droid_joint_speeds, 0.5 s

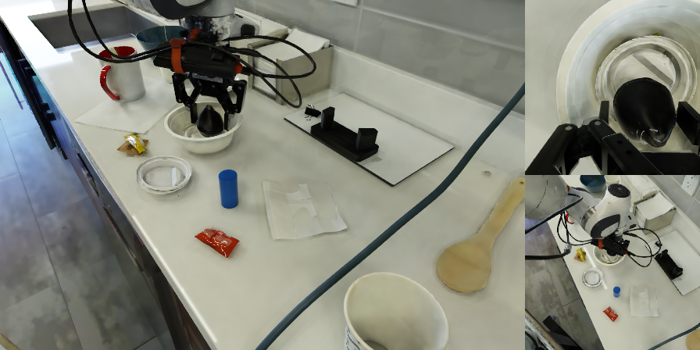R joints 2 20 -4 -125 9 143 -28, 553 -10 36, -4 7 -100, -33 94 8, 67. Camera 64 -426 406, 67 40 -63, 51 -86 -1

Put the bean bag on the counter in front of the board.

[-0.01, 0.00, 0.01, 0.00, 0.00, 0.00, 0.01, 0.28]
